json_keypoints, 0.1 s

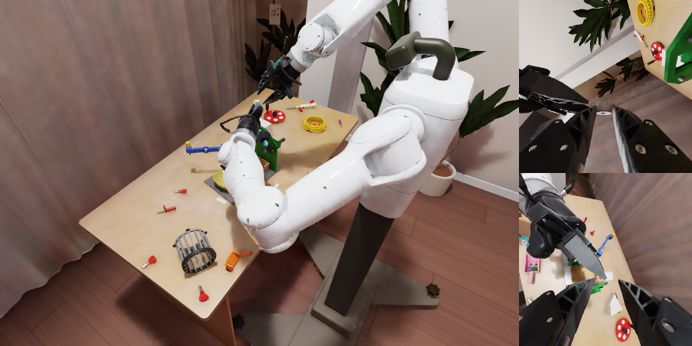R 459 -21 336, 56 31 -77, 82 -38 44, 39. L 476 5 311, 37 -92 14, 50 7 -87, 25. Camera -54 745 856, 41 -59 -69, -82 -57 0
{"right": {"points": [392.3, -58.1, 428.7, 435.1, -9.8, 323.3, 483.1, -31.9, 349.1]}, "left": {"points": [431.9, 115.1, 295.2, 487.4, 6.4, 291.9, 465.1, 3.1, 330.9]}}

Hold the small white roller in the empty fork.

{"right": {"points": [395.5, -55.1, 422.4, 438.6, -7.1, 317.2, 485.9, -28.8, 342.6]}, "left": {"points": [432.0, 115.2, 295.2, 481.2, 5.5, 302.7, 471.3, 4.1, 320.0]}}
